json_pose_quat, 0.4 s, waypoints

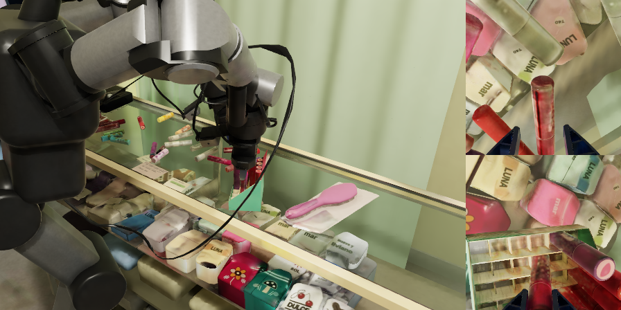R 368 -240 84, 14 32 -94, 62 71 33, 16. L 480 1 49, 19 -10 -98, 45 89 0, 29. Camera -156 -1016 648, 47 74 -48, 84 -54 -1
{"right": {"position": [0.368, -0.240, 0.084], "rotation": [0.013, 0.338, 0.925, 0.175], "gripper": 0.016}, "left": {"position": [0.480, 0.001, 0.049], "rotation": [0.106, 0.232, 0.967, -0.027], "gripper": 0.029}}

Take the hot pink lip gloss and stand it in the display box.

{"right": {"position": [0.371, -0.232, 0.084], "rotation": [-0.001, 0.340, 0.934, 0.110], "gripper": 0.000}, "left": {"position": [0.480, 0.001, 0.039], "rotation": [0.107, 0.232, 0.967, -0.026]}}
